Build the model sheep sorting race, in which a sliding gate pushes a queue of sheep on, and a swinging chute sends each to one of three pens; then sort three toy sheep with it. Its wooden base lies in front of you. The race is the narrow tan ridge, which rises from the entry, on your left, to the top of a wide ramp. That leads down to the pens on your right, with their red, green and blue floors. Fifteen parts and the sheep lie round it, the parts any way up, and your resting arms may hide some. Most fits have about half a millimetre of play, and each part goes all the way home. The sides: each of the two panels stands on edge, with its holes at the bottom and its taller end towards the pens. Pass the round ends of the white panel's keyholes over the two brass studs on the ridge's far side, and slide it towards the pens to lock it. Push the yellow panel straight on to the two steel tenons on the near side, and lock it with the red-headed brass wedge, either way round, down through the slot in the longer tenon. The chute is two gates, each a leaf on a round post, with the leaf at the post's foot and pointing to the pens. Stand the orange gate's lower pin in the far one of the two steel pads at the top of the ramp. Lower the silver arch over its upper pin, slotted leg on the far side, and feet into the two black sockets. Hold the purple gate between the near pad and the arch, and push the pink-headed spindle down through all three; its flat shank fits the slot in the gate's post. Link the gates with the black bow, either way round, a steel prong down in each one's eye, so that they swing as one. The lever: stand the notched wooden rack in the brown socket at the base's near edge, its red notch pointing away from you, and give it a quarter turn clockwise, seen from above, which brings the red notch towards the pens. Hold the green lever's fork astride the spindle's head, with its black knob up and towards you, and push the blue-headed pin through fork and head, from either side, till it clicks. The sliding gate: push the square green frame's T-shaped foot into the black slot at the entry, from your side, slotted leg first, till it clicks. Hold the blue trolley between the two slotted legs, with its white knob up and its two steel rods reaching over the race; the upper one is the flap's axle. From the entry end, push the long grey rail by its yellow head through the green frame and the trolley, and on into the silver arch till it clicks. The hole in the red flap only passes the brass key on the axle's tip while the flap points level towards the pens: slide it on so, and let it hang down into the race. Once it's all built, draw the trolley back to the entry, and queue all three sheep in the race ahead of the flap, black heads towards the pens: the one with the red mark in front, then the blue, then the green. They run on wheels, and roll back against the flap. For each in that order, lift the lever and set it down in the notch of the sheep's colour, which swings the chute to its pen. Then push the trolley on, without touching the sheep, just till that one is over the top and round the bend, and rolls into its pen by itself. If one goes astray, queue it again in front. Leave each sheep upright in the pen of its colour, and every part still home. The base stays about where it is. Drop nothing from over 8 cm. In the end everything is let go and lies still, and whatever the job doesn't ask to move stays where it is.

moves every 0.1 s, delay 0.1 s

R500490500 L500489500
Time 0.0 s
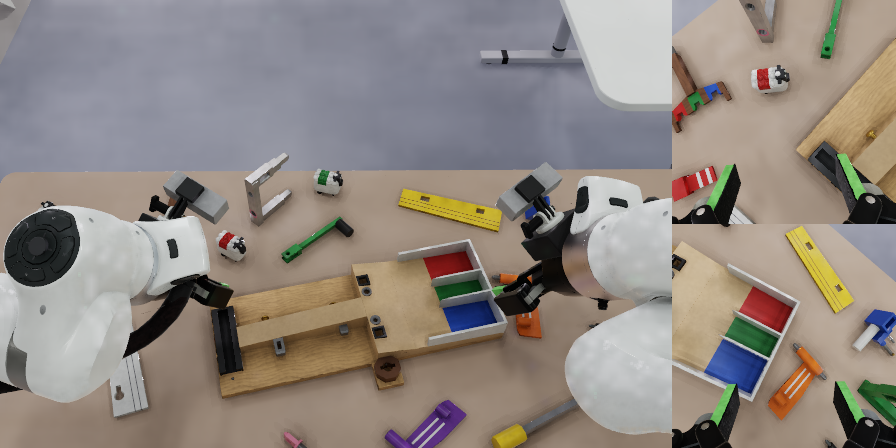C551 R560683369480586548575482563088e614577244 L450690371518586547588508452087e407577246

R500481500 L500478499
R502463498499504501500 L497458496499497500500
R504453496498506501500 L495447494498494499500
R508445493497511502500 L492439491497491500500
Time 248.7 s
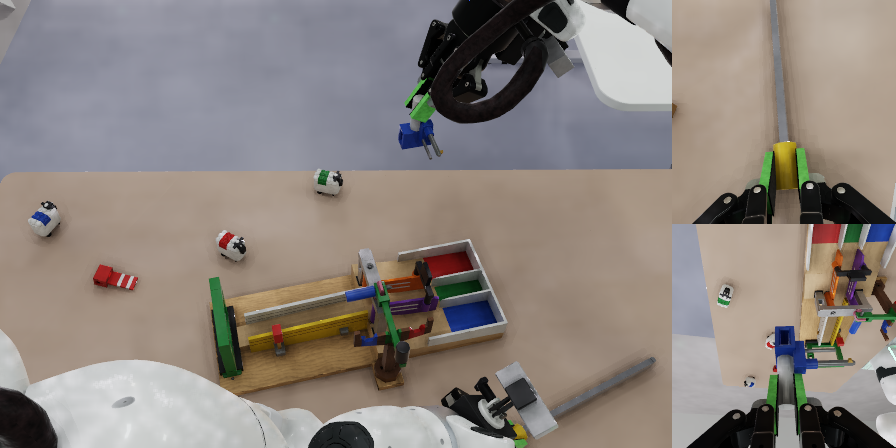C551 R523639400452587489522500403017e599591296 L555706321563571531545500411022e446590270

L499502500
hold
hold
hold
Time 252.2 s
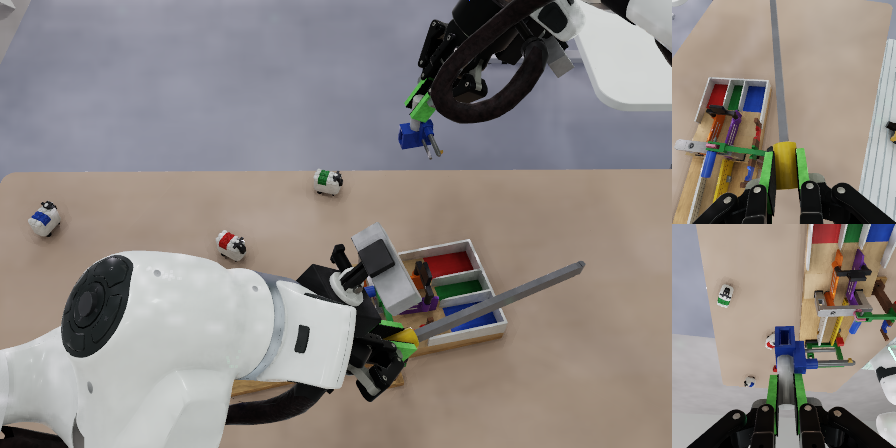C551 R523639400452587489522500403017e599591296 L510655329564571528540500409022e383582239

L441487510500503500490
L440490510501504501490
L440493510500504501490
L440496511500503500490
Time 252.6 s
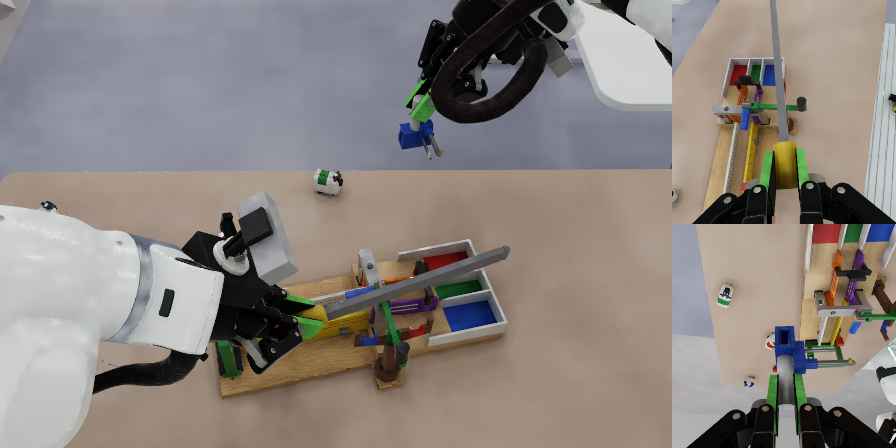C551 R523639400452587489522500403017e599591296 L485650333566571525536500407022e366592228

L440497511501503500490
L440500510501503501490
L439501511500503501490
R491504495 L440503511500504500490
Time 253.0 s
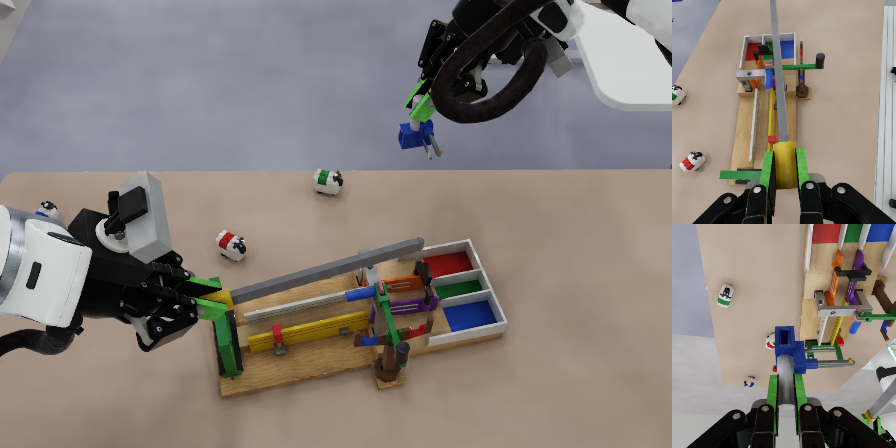C551 R523639400452587489522500403017e598591296 L463649337567571523532500405022e359600220

R483507490 L440505511500504500490
R468514482 L441508511500503501490
R460517477 L441510512500503501490
R454521474 L441514511500503500490
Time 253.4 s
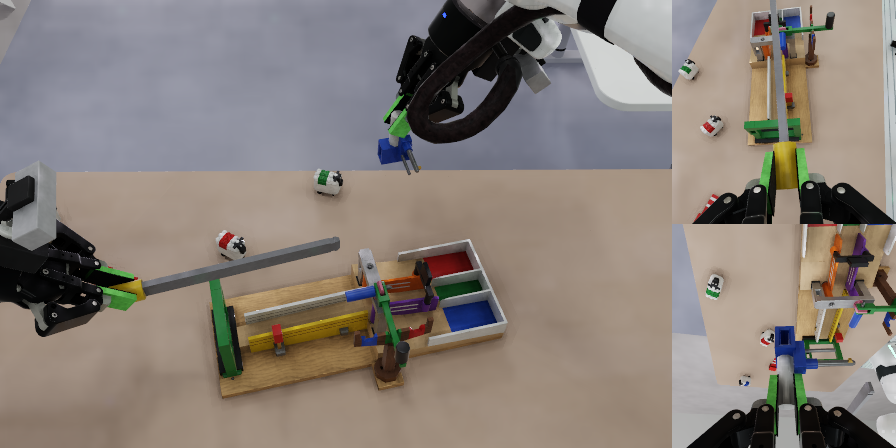C551 R511644393451587488523499403017e596590293 L436653342568570519527500404022e355606214

R453522474 L441517512500503500490
R454524474 L443522512
R454524474 L445525512500502501490
R455525475 L449532511
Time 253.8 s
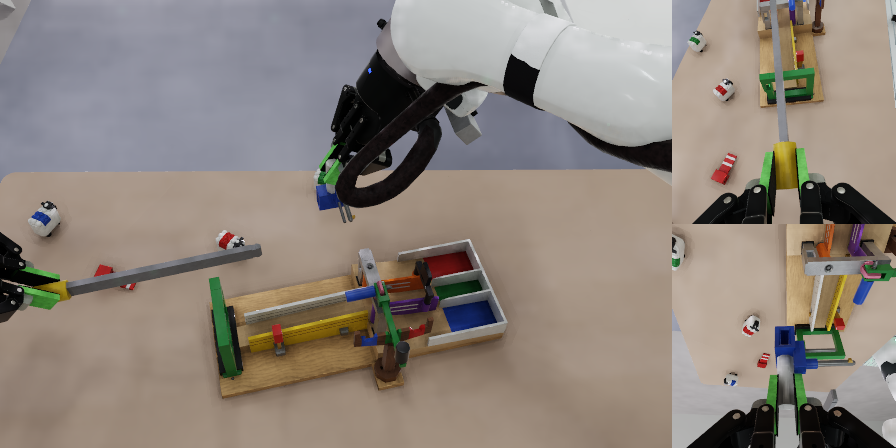C551 R491653381451587488523500403017e591589290 L412661346570570517523501403022e354607215

R455526476 L452537510
R455529477 L463546509
R455531478 L472552508
R466534484 L487547507
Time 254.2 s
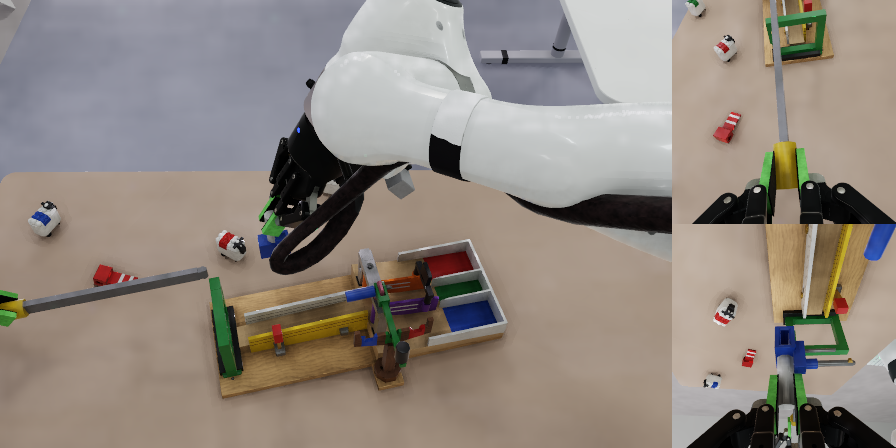C551 R472665370452587488523500403017e585592290 L397680349570569516523500403022e351607219

R476537490 L496537505
R489531498 L500522503
R494524500 L499514502
R498515501 L498506501
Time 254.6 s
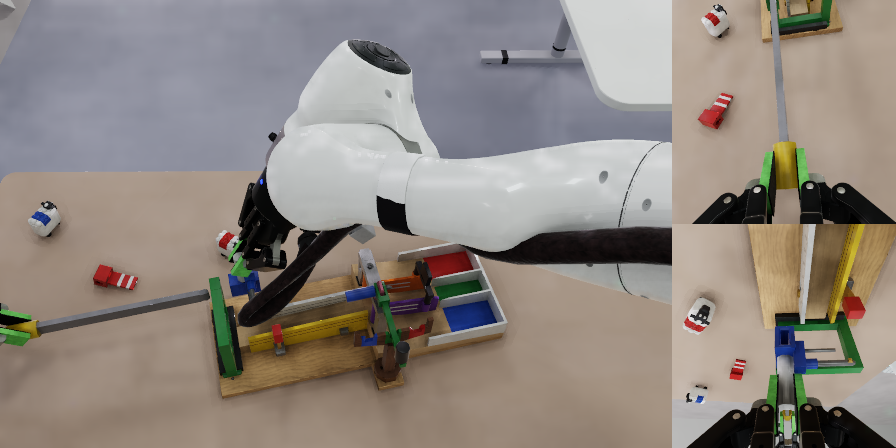C551 R466678367452587489522500402017e581595292 L397690350570569517523500403022e349608224

R498511501 L498503501
R498505501 L497501501
R498502500 L497501501
L497501501
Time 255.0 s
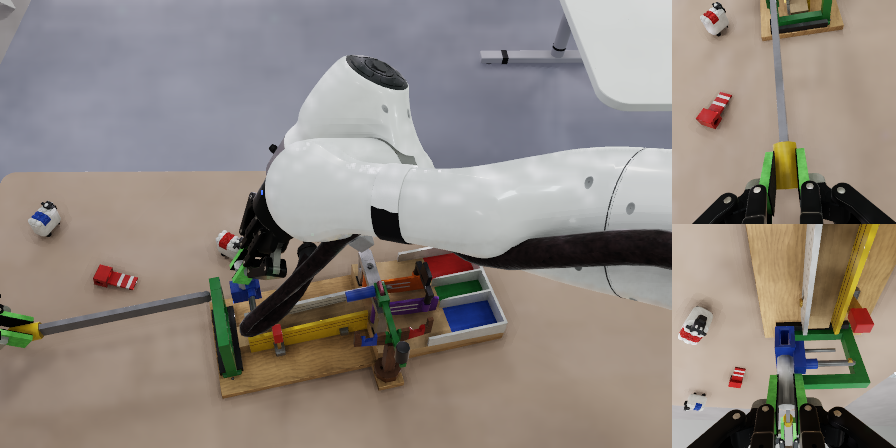C551 R466681367452587489522500402017e580596293 L397691350570569517523500403022e349608224

L498500501
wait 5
R497500500
R494500500
R493500500500499499490
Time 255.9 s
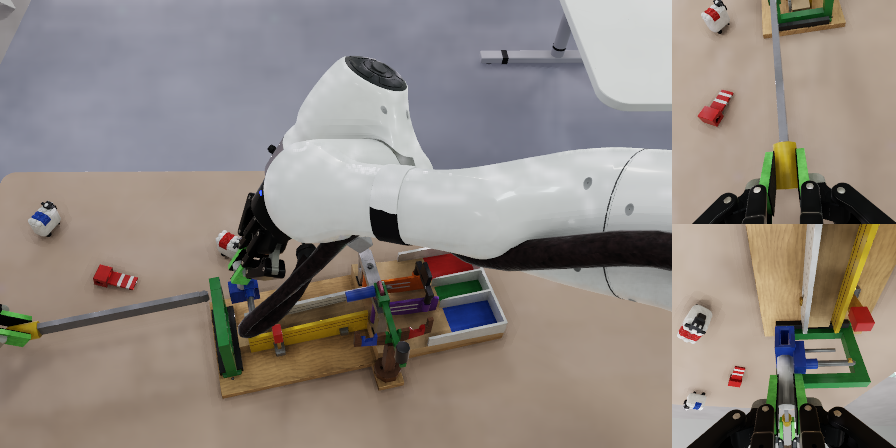C551 R464681367451587489522500403017e579596293 L396691351569570517523501403022e349607224

R496501501
hold
hold
hold
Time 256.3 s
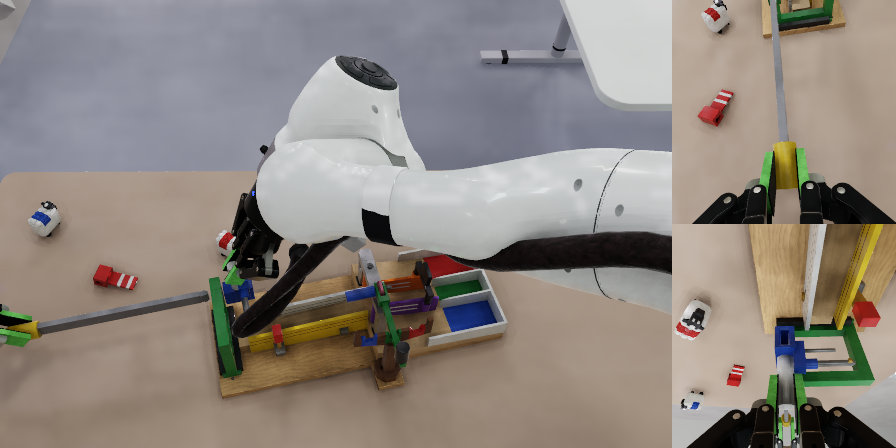C551 R463681367452587489523500403017e578597293 L396691351569570517523501403022e349607224

hold
hold
R500499500
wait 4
L502500500
L504499500499500501490
L505499500
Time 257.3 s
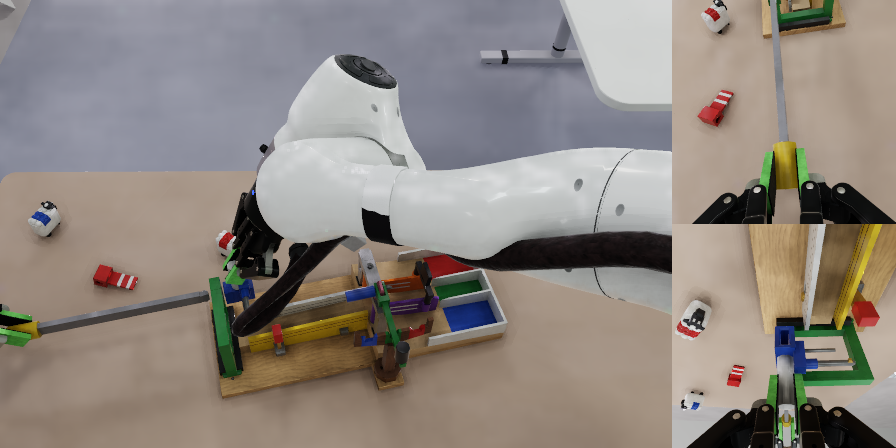C551 R463681367453587489523500403017e578597293 L396691351569570517523500403022e349607224

L505500501
L504500501
L505500502
L505500502
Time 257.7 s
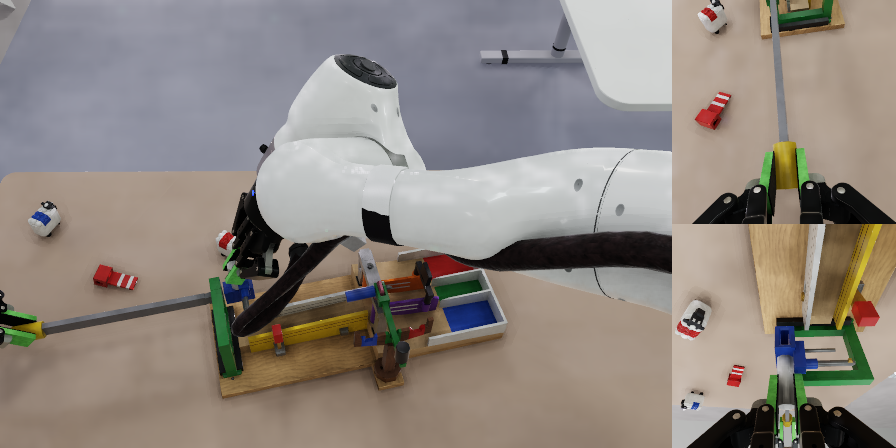C551 R463681367453587489523500403017e578597293 L398691351568571516523500403022e350606225

L506500502
L504500501
L502500501
hold
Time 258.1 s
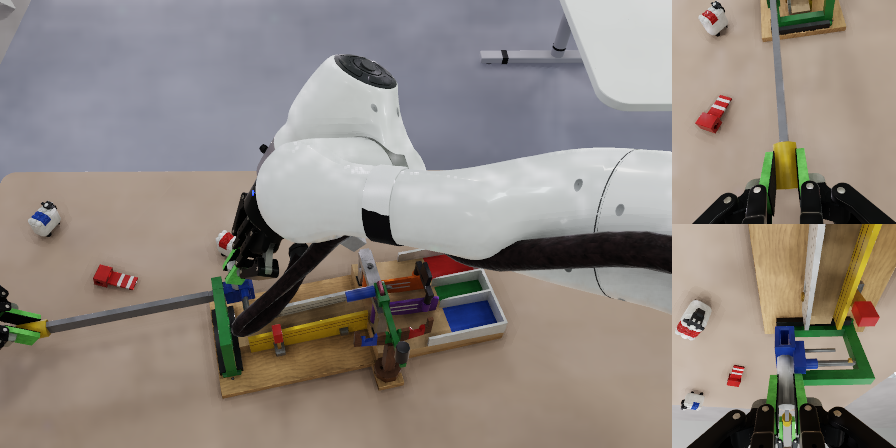C551 R463681367453587489523500403017e578597293 L399691351568571516523500403022e349606226

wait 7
L502500500
L503501501
L504500501
L504500501
L504500501
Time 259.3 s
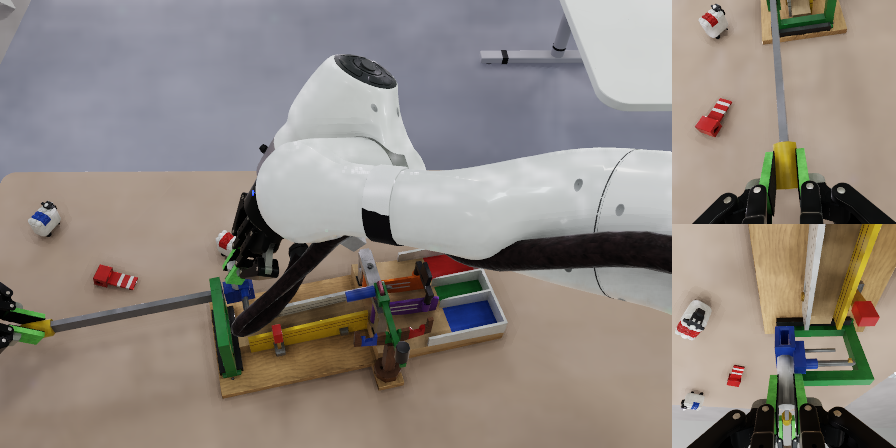C551 R463681367453587489523500403017e578597293 L401691352569571516523500403022e349606226

L504500501
L503500500
hold
hold
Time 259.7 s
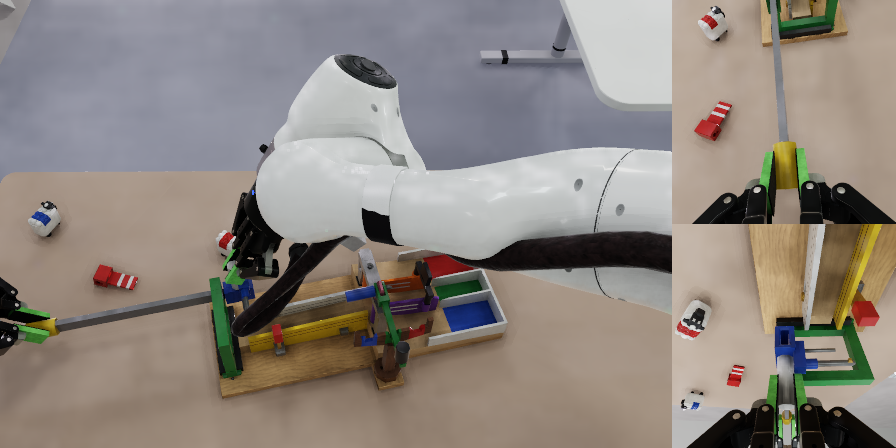C551 R463681367453587489523500403017e578597293 L402691352569571516523500403022e349606227

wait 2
L500500500
L501501501
L503501501
L504501502
L504500502
L504500501
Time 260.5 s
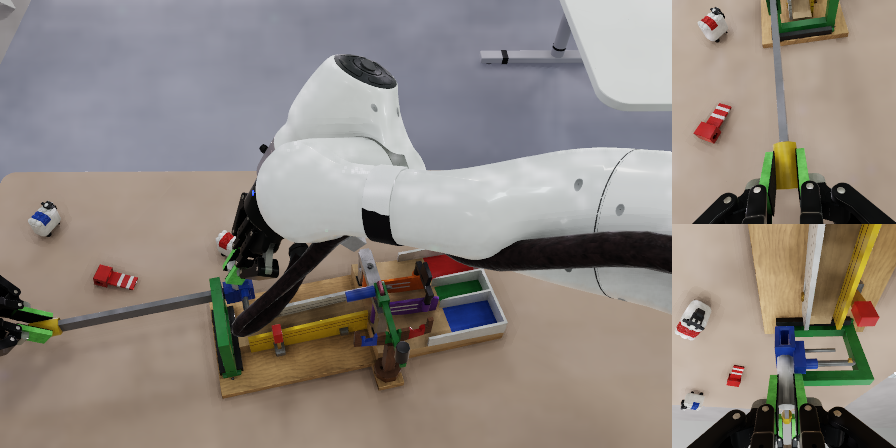C551 R463681367453587488523500403017e578597293 L403691352569571516523500403022e349606227

L503500501
hold
hold
hold
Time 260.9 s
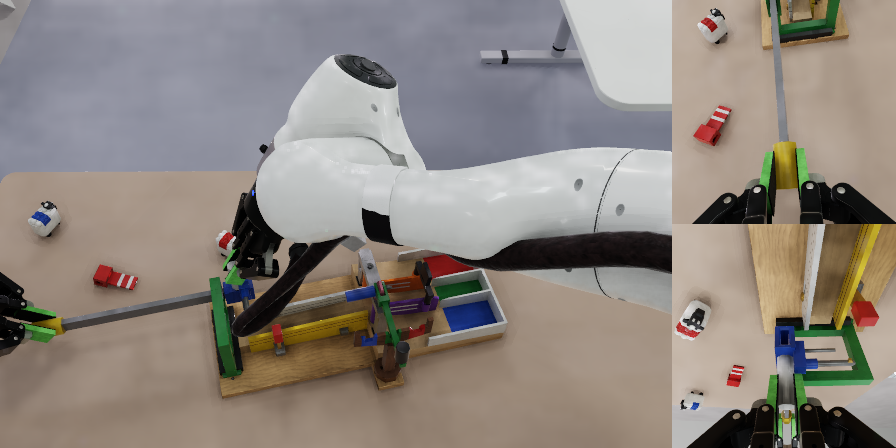C551 R463681367453587488523500403017e578597293 L404691352569571516523500403022e349606228

L502500501
L504500502
L506501502
L506501501
L505500501
L504500501
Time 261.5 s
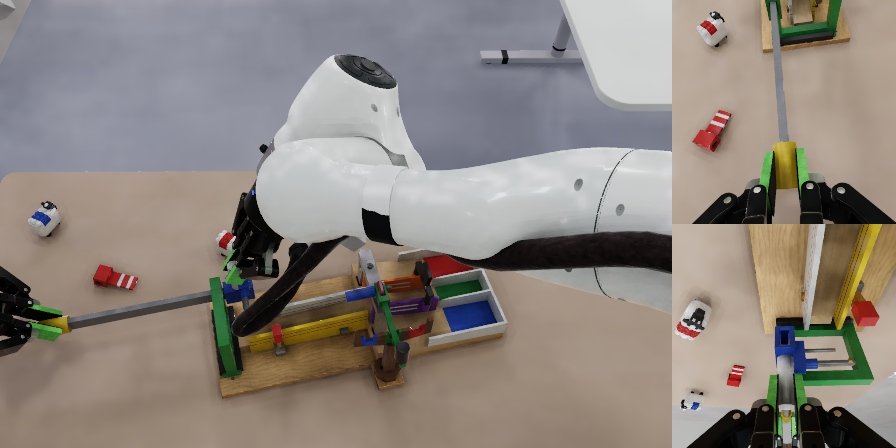C551 R463681367453587488523500403017e578597293 L406691353569571516523500403022e349605229

L504500501
L505500501
L503500501
hold
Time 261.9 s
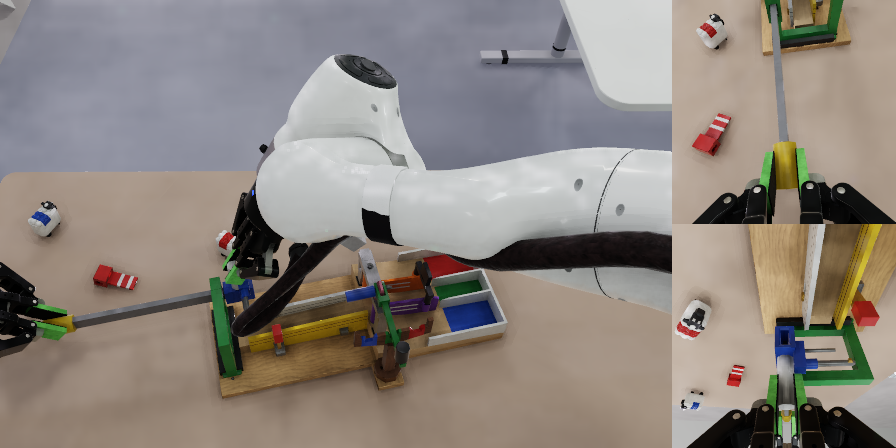C551 R463681367453587489523500403017e578597293 L407691353569571516523500403022e349605229

hold
hold
L508500502
L517500504
L525500506
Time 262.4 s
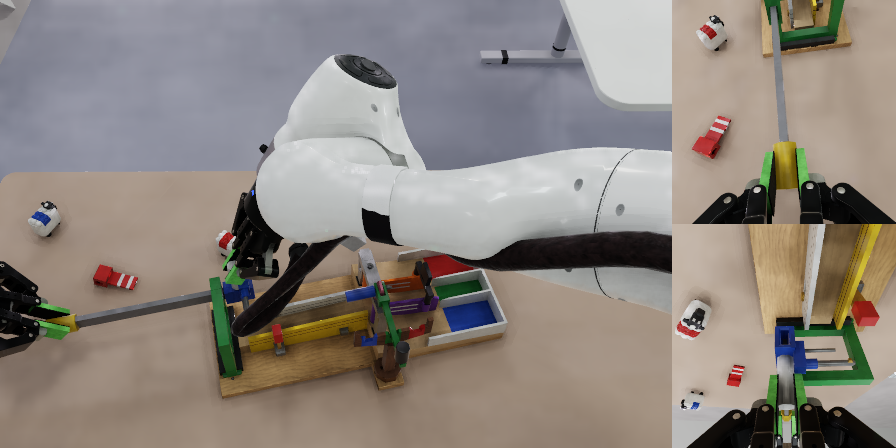C551 R463681367453587488523500403017e578597293 L410691354569571516523500403022e349605231

L524500506
L521500505
L518500504
L515500503
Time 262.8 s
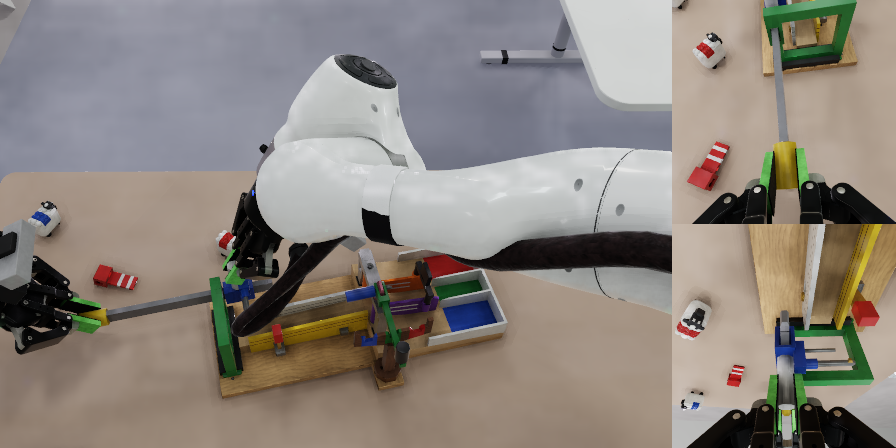C551 R463681367453587489523500403017e578597293 L419691356569571516523500403022e349603235

L512500503
L509500502
L508500502
L507500502
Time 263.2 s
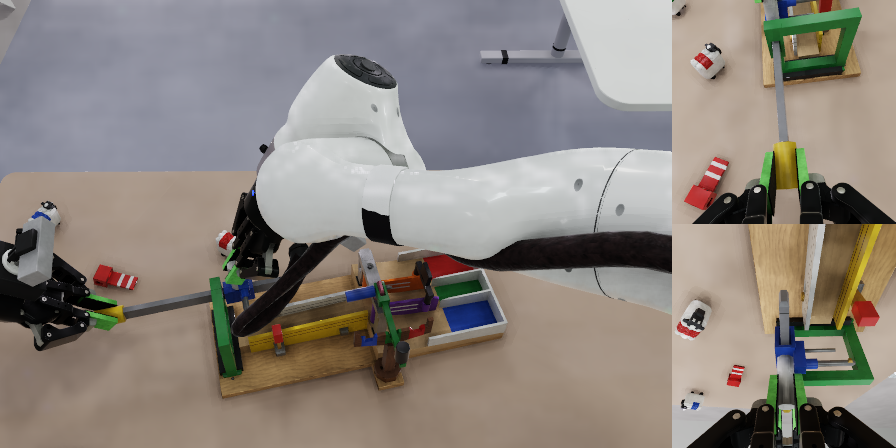C551 R463681367453587489523500403017e578597293 L424691357569571516523500403022e349603238

L506500501
L505500501
L505500501
L505500501
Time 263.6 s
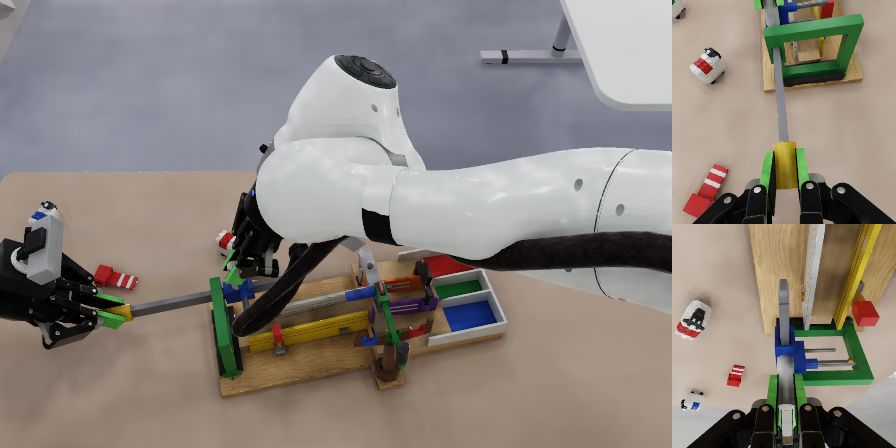C551 R463681367453587489523500403017e578597293 L426691357569571516523500403022e350602240

L505500501
L503500501
L501500500
hold
